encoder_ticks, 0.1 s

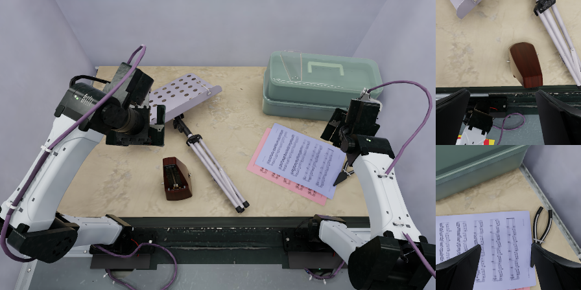R joints -8 61 51 -33 16 14, 283 -390 175, 63 -39 -67, -51 -86 2, 72. L joints -29 77 96 -86 -12 -25, 219 202 278, 43 -1 -90, -4 -100 0, 87. Camera -110 11 854, 48 -1 -88, -1 -100 1
1951,2742,2624,1668,2231,2204,72,1715,2925,3143,1070,1916,1761,87

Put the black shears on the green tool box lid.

1918,2707,2559,1741,2246,2213,66,1715,2925,3144,1070,1916,1761,87
